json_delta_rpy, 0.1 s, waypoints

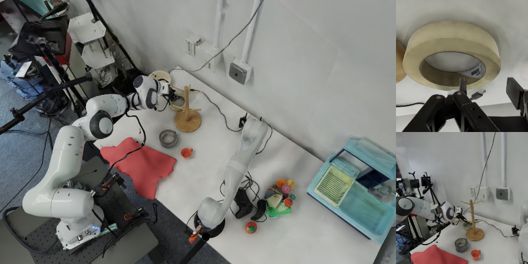R 791 343 43, 60 -9 -79, 16 99 1, 53. Camera 256 -511 1484, 29 35 -89, 77 -64 1

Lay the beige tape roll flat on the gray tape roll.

{"arm": {"position": {"x": -4.4, "y": 4.1, "z": -21.4}, "rotation": {"roll": -0.7, "pitch": -0.1, "yaw": -0.1}}}
